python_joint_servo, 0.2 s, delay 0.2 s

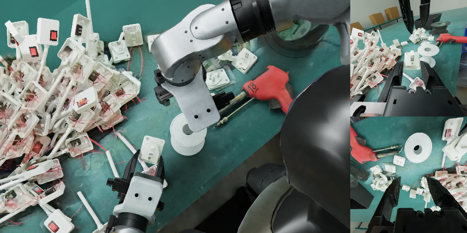R joints -119 -30 106 9 19 -12 68, 270 -6 130, 4 -7 -100, 20 98 -6, 53. L joints 7 77 -33 -22 -34 -25 -6, 221 103 96, 63 -73 -27, -78 -60 -21, 34. Camera 63 165 770, 27 -20 -94, -62 -78 -1
right.servo_j([-2.084, -0.525, 1.855, 0.165, 0.325, -0.218, 1.186])
right.gripper.move(0.053)
left.servo_j([0.128, 1.351, -0.574, -0.387, -0.596, -0.430, -0.099])
left.gripper.move(0.034)

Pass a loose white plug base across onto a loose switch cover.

right.servo_j([-2.029, -0.604, 1.893, 0.058, 0.363, -0.049, 1.106])
left.servo_j([0.358, 1.307, -0.513, -0.522, -0.503, -0.407, 0.126])
left.gripper.move(0.024)
